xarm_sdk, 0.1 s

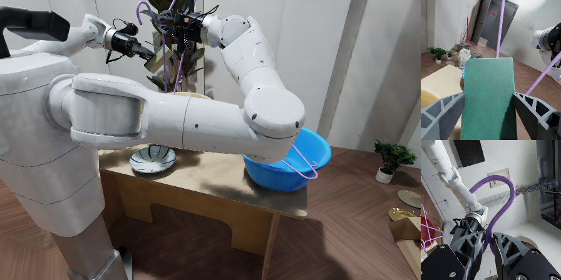R 376 -82 582, 8 99 11, 34 -13 93, 13. L 462 8 456, 17 -93 -32, -87 -29 39, 58. Camera -286 -516 637, 79 33 -51, 38 -92 0
right.set_servo_cartesian([375.5, -82.3, 581.7, 83.4, -20.4, 178.0])
right.set_gripper_position(145)
left.set_servo_cartesian([462.1, 7.9, 455.5, 129.6, -59.9, -25.2])
left.set_gripper_position(621)

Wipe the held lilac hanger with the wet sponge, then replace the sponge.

right.set_servo_cartesian([375.7, -82.4, 581.7, 83.4, -20.4, 177.9])
right.set_gripper_position(0)
left.set_servo_cartesian([448.7, 11.7, 423.7, 138.0, -57.0, -30.8])
left.set_gripper_position(184)
